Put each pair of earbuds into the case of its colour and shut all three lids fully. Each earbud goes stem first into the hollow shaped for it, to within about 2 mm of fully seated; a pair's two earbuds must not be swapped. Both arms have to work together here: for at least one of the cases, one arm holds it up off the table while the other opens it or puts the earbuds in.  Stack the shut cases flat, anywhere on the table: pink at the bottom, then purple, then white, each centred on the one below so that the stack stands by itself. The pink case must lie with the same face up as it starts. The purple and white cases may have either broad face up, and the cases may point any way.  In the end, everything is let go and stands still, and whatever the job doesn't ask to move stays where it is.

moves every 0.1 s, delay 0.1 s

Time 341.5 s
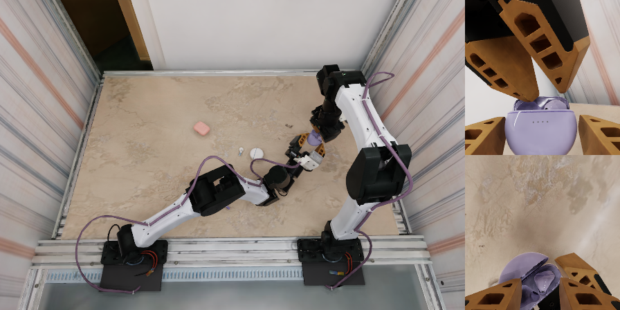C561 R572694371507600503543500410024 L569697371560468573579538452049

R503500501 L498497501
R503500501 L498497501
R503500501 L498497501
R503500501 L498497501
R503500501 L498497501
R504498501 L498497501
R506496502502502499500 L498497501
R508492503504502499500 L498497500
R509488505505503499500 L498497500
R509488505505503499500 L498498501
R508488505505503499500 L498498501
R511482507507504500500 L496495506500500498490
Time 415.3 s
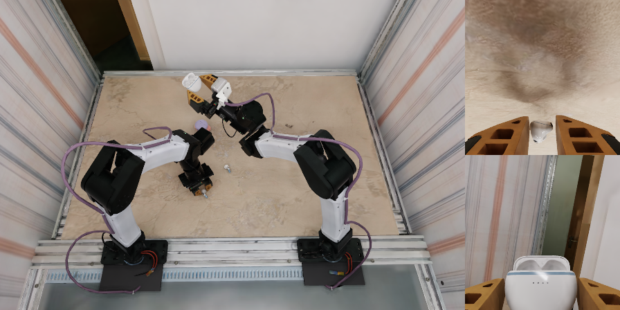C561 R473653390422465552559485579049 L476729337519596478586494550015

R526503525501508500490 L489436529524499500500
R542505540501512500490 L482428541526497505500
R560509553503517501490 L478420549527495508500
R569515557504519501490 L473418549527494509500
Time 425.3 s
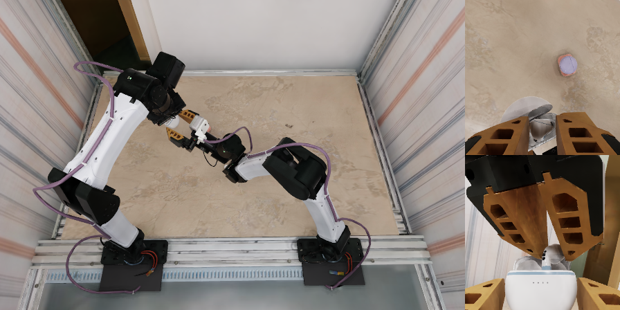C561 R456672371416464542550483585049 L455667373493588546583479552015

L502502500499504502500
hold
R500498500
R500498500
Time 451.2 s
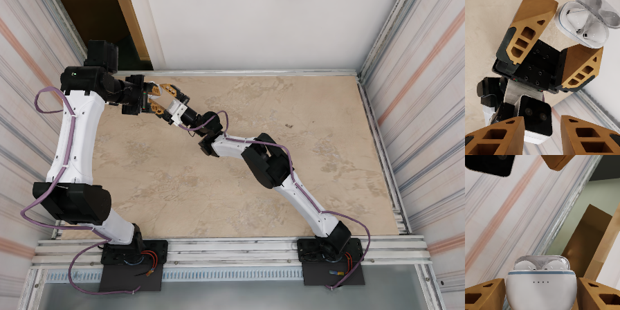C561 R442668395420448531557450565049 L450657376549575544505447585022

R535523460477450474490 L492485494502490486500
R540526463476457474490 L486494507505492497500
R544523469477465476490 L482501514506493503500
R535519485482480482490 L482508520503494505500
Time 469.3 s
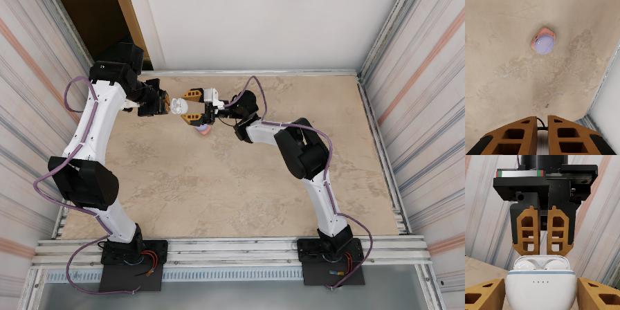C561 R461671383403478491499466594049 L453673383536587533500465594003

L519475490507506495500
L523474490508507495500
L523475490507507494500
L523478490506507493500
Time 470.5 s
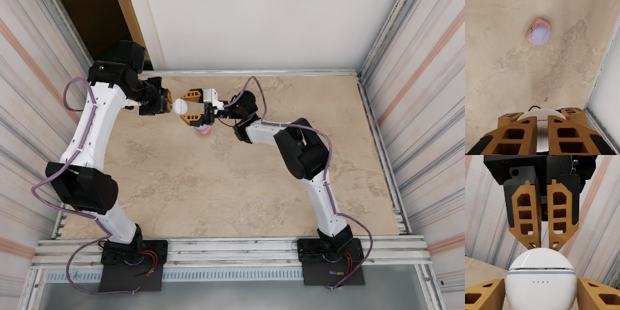C561 R461671383403478491498466594049 L456668381538585536503460592003

R502500502 L506486494504502496500
R502501502 L504490496503501497500
R502500502 L502496499
R502501502 L501501502
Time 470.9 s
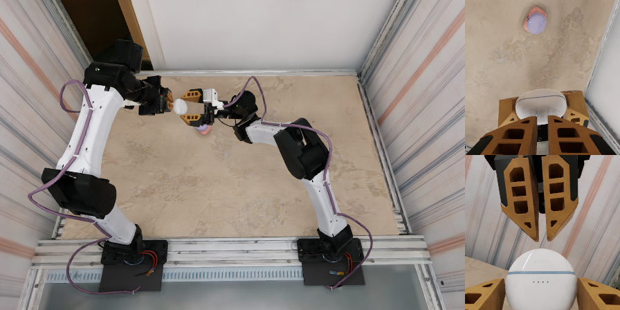C561 R461671383403478490498466594049 L457664379542583538503457590003

R502501502 L500503503
L500503503
L500503503
L500503503
L500503503
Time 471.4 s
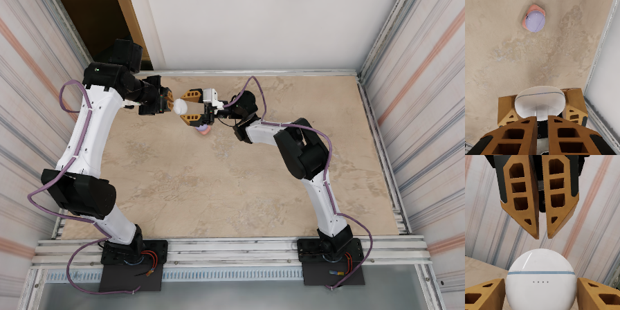C561 R461671383403478490498466594049 L457663379542582538503456590003

L499503502
L499504501
L499504501
L499503501
L499504501
L499504501
L499504501
L499503501
L499503501
L499503501
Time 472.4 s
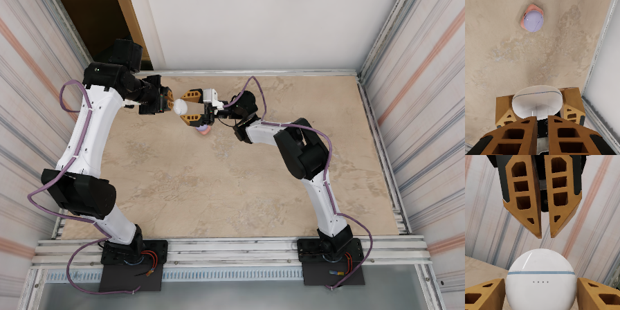C561 R461671383403478491498466594049 L457663380543582539503456590003

L499502500
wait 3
R500499499 L497498498501499500500
R500498498501499501490 L495494497
R498502506497503499490 L490487495504497500500
R496505513493506497490 L485479492507496500500
R494523532482516488490 L485476490508496499500
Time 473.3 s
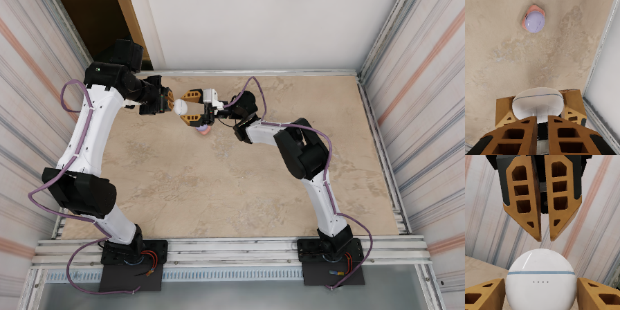C561 R461672383403479491499467595049 L457664380542582538503457590003

R492538548473525480490 L484474489508496499500
R500555553468532471490 L489479491507497500500
R509562550468535465490 L493486494505498500500
R523560537473534461490 L495490495503499500500
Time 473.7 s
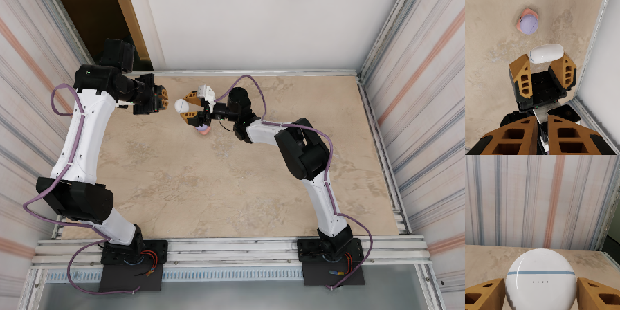C561 R460687395401500516516492598049 L454660378542580543500453588003

R532557524477530459490 L495491495503499500500
R543551509481525456490 L495490495503499500500
R550546497484521455490 L495490495503499500500
R549534489488515459490 L495491495503499500500
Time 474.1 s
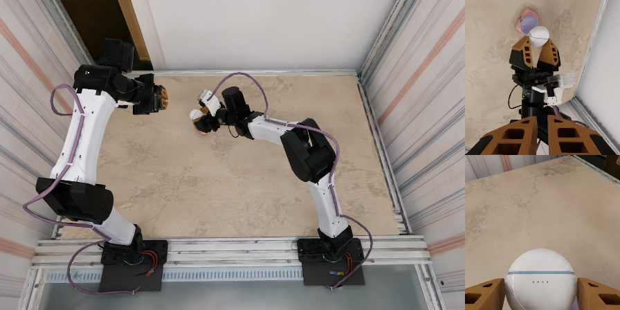C561 R471710402421548537545506589049 L454659378542580544499452588003

R544523485490510465490 L497493496
R517500494498503484490 L499497498
R492480504504498501490 L499501500
R481470508507496508490 L500503501
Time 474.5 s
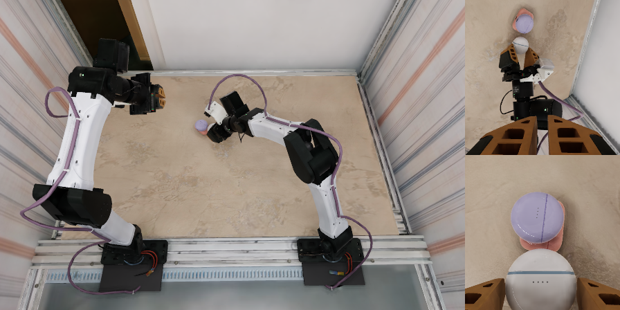C561 R484723397446576536556501583049 L453657377542578546499449586003

R480468509508496508490 L500503501
R481469509508497508490 L500503501
R482471508507497508490 L500503501
R482471508507497508490 L500503501
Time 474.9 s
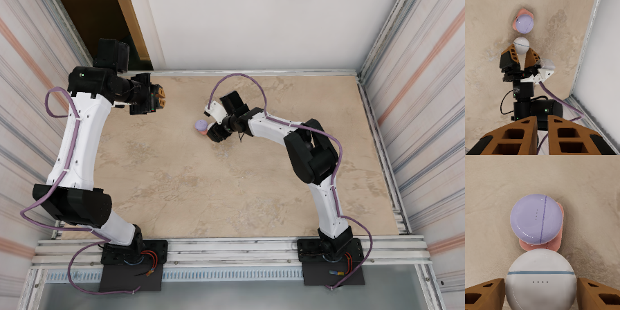C561 R483723398445575537556500583049 L453657377542578546499449586003

R483472508507497507490 L500502501
R484474506506497507490 L500502501
R489481503504497505490
R494490500502498503490
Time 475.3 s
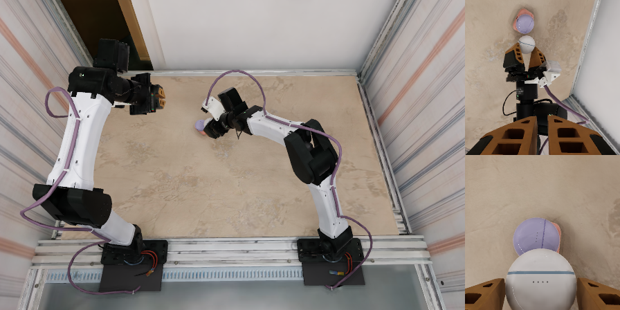C561 R480718400442571540555498583049 L453657377542578546499450586003

R498494499
R499495499
R499496499
R500496499
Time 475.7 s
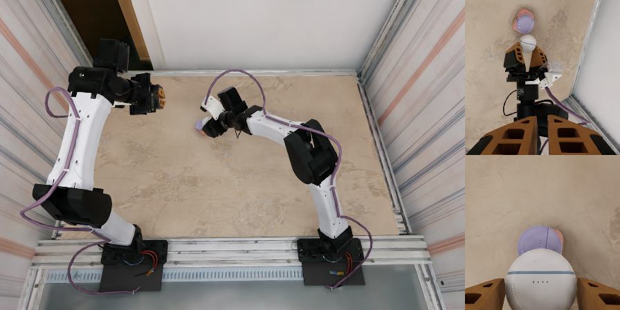C561 R479717400440570540554499584049 L453657377542578546499450586003

R500497500
hold
hold
hold
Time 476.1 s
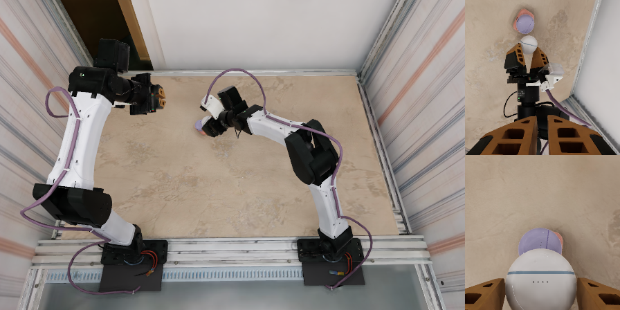C561 R479715400440569540554498584049 L453657377542578546499450587003

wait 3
R498502501500499500490
R496502503500499501490
R489504507501499502490
R483509510501499503490
R479517511501498503490
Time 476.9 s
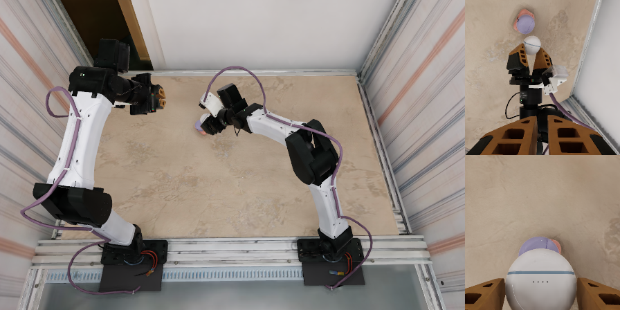C561 R477712402438567541553497585049 L453657377542579546499450587003

R478530511499498502490
R485545507495499499490
R491549504493500497490
R497544502493500497490
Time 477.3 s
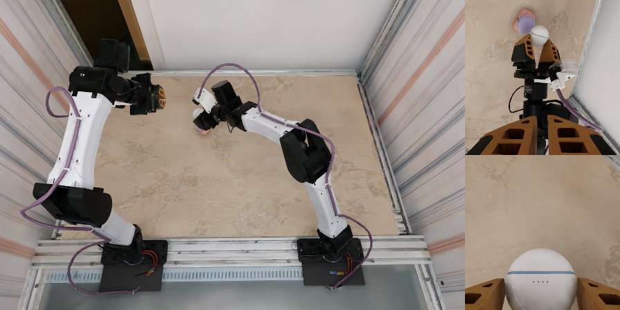C561 R471711405434562542551496586049 L453657377542579546499450587003

R499537501494501497490
R500533500495501497490
R501532500495501497490
R501532500495501497490
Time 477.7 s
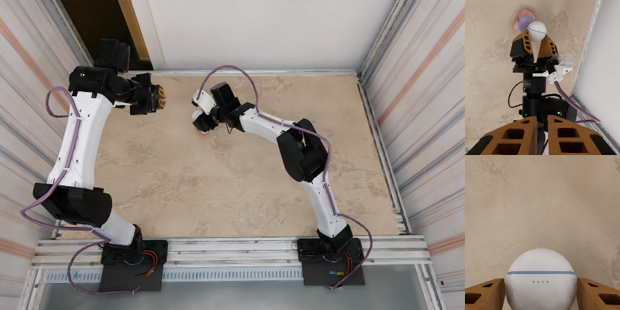C561 R470713405434563541551497586049 L453657377542579546499450587003

R501533500495501497490
R501533500495501497490
R501532500495501497490
R501530500495501497490
R501519499497501498490
R501506500
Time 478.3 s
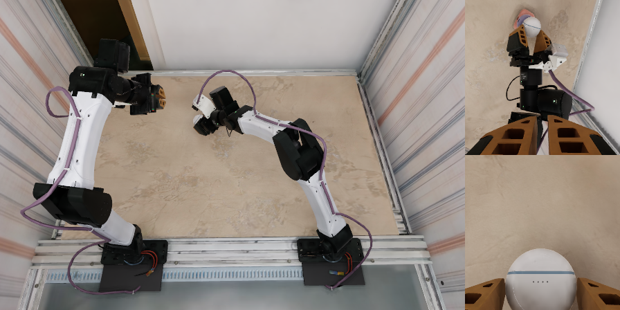C561 R470721405436566539551498586049 L453657377542579546499450587003

hold
R501499501
hold
hold
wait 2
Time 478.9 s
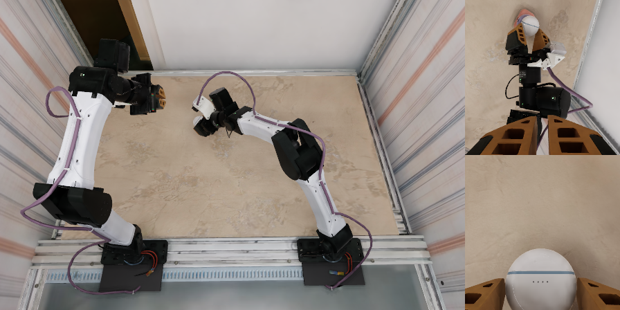C561 R470722405436566539551499586049 L453657377542579546499450587003

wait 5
R504499500499501500490
R507500500499501499490
R507500500
R506500501
R505501500
R505502499
R505502499
R505502499
R506502500
R506502500
R505502499
R504503498
R504502498
R504502498
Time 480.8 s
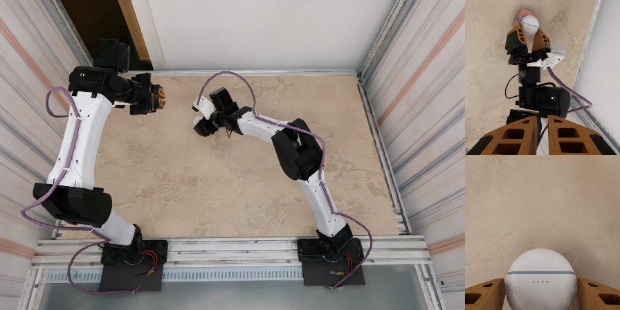C561 R470722405436566539551499586049 L453657377542579546499450587003

R504502498
R504502498
R503502498
R503502498
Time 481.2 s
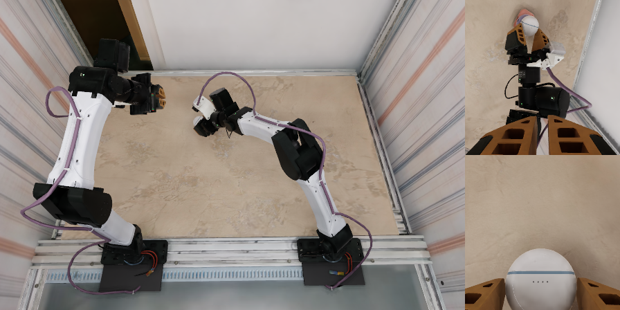C561 R470722405436566539551499586049 L453657377542579546499450587003

R503502499
R503502499
R502502499
R502502499
R502502499
R502502499
R501502499
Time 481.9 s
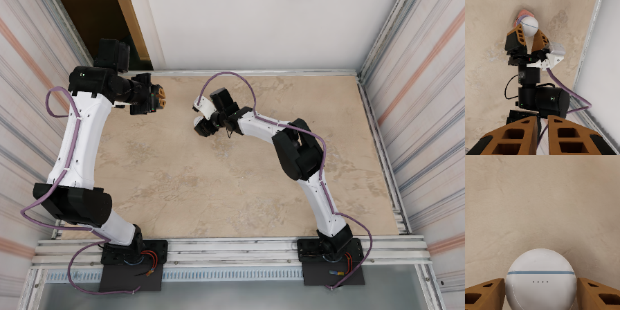C561 R470722405436566539551499586049 L453657377542579546499450587003

R501502499
R500502499
R500502499
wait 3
R500502499500500500525
R500502500500500500525
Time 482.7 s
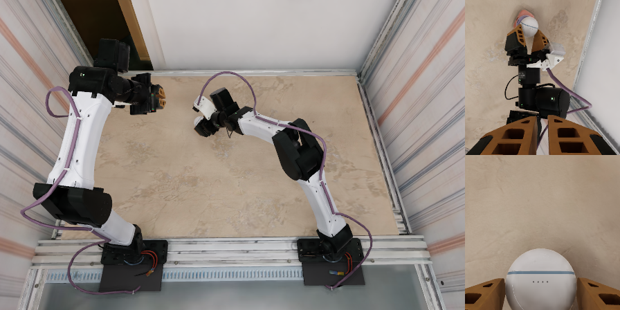C561 R471722404436567538551500586050 L453657377542579546499450587003

R500501500500500500523
R497494504502500502500
R495492506503500503500
R495491506504500503500
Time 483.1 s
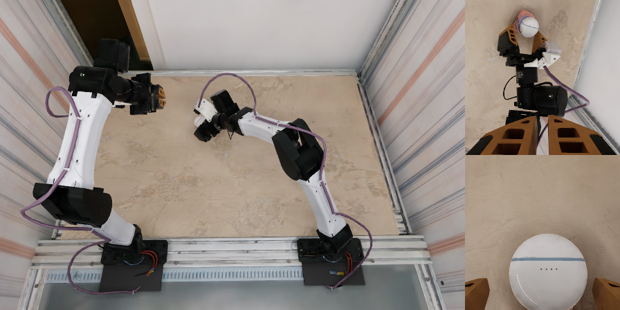C561 R472725403438570536551501586073 L453657377542579546499450587003

R495492506504500503500
R495491505504500503500
R496492505503500503500
R499491502502500502500
R502491500
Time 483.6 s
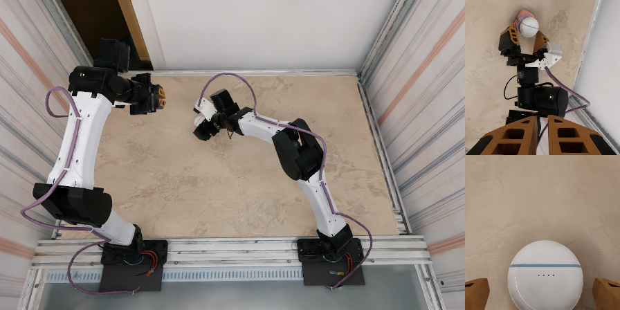C561 R471723404437568538551500586073 L453657377542579546499450587003

R507489497
R510486495
R513481493501501501500
R513476492
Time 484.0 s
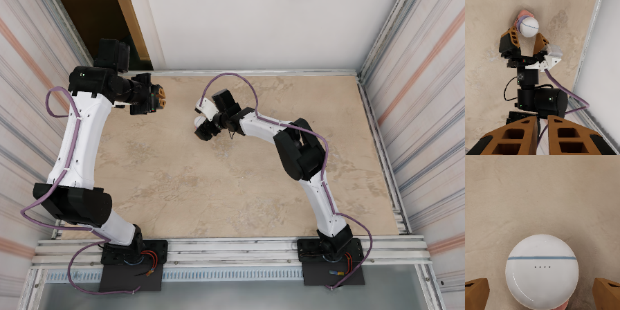C561 R473723403438568538552500585073 L453657377542579546499450587003

R518464488503501502500
R524455485504502503500
R525444484506502505500
R522436487508502506500
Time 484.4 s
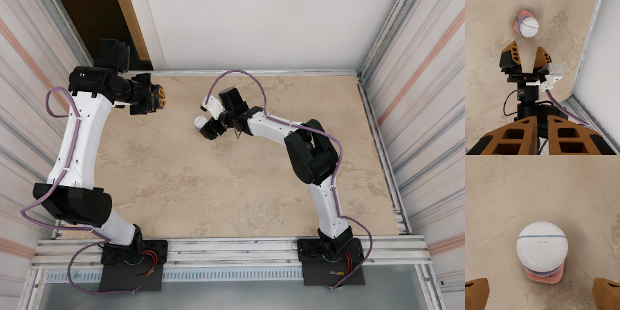C561 R479714400437567540554499584073 L453657377542579546499450587003

R515448491507501505500
R510465492505501504500
R506488493
R504503494
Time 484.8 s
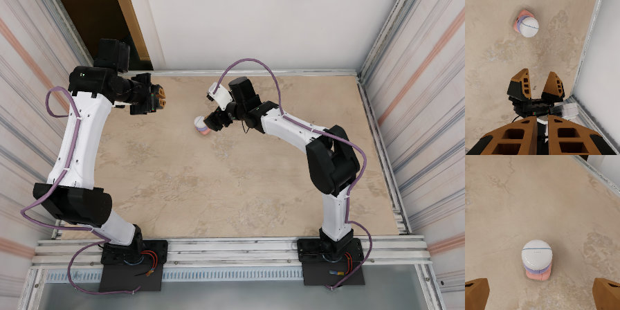C561 R484696398434558547555495583073 L453657377542579546499450587003

R502504496
R502502497
R502502497
R502502497
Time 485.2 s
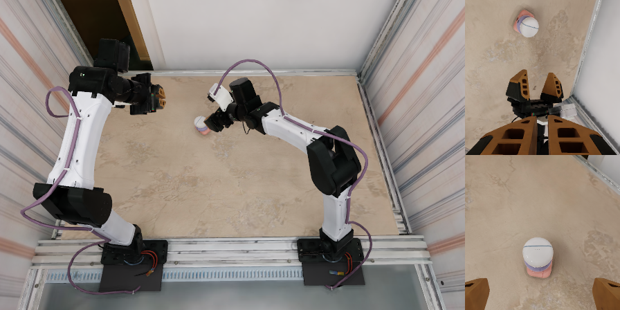C561 R484696397434559547555496583073 L453657377542579546499450587003

R501501497
R501498498
R500497499
R500496499
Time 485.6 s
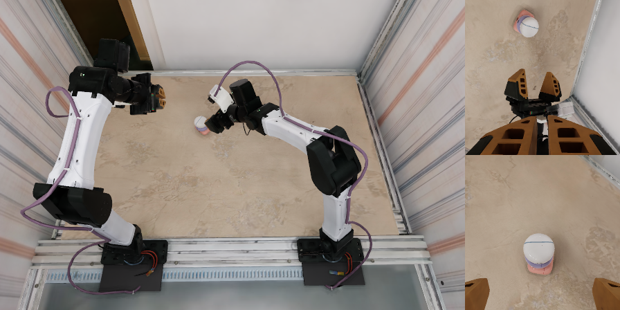C561 R484697397434560546555496583073 L453657377542579546499450587003

R500497500
hold
hold
hold
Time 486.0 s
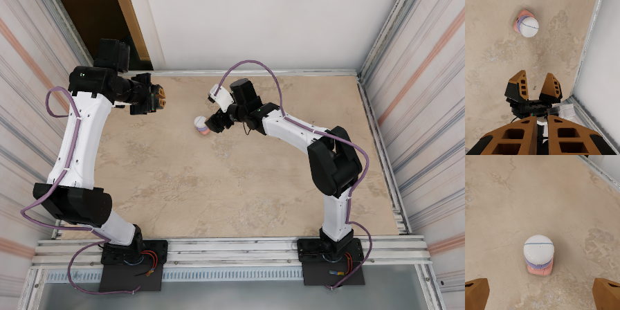C561 R484697397434559547555496583073 L453657377542579546499450587003

hold
hold
hold
hold
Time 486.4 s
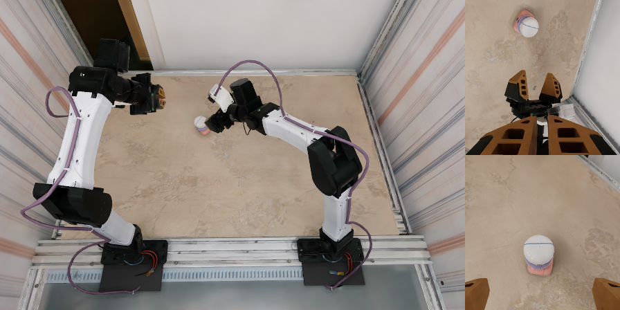C561 R484697397434559547555496583073 L453657377542579546499450587003

hold
hold
hold
hold
